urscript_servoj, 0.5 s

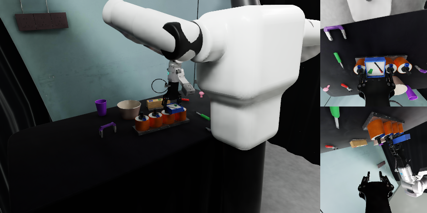R joints 26 84 -71 -119 -101 28 -2, 408 -173 207, 78 61 -15, -56 78 29, 36. L joints -108 5 123 -91 2 -10 -57, 395 -7 111, 13 0 -99, 4 100 0, 64. Camera -438 532 525, 80 -46 -39, -50 -87 -1
servoj([0.4453, 1.4680, -1.2327, -2.0817, -1.7562, 0.4911, -0.0277]) # right
rq_move(128) # right
servoj([-1.8805, 0.0901, 2.1440, -1.5933, 0.0395, -0.1799, -1.0004]) # left
rq_move(29) # left

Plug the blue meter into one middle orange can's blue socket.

rq_move(124) # right
servoj([-1.8121, 0.0960, 2.1302, -1.5712, 0.0963, -0.1712, -1.0103]) # left
rq_move(172) # left
